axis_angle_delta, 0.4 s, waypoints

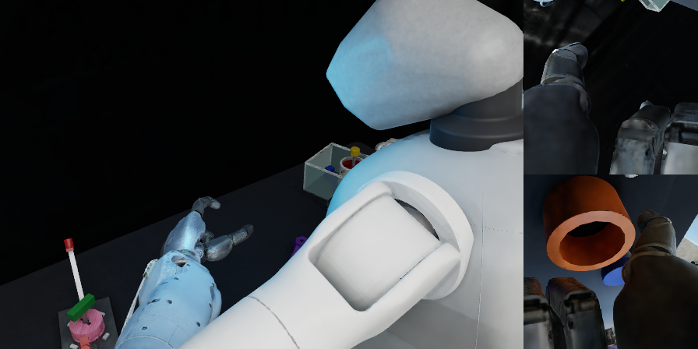R 274 -105 66, -10 14 -99, -80 -60 0, 92, tips -67 -40 198, -69 -147 199, -27 -76 98, -7 -80 92, 11 -87 83. L 365 129 232, 9 -91 -40, 100 8 4, 75, tips -59 54 199, -59 143 200, -22 76 100, -3 78 94, 16 85 83. Camera -194 547 797, 63 -56 -55, -66 -75 0

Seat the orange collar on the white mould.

right position: 0.0 0.4 -2.0; rotation: -0.98 -0.09 -0.15 0.1; gripper: 9.5; thumb: 0.0 0.0 0.0; index: 0.0 0.1 0.0; middle: 0.0 0.0 0.0; little: 0.0 0.0 0.0
left position: 0.0 0.0 0.0; rotation: 0.90 -0.20 0.38 0.1; gripper: 7.7; thumb: 0.0 0.1 0.0; index: 0.0 0.0 0.0; middle: 0.0 0.0 0.0; ring: 0.0 0.0 0.0; little: 0.0 0.0 0.0
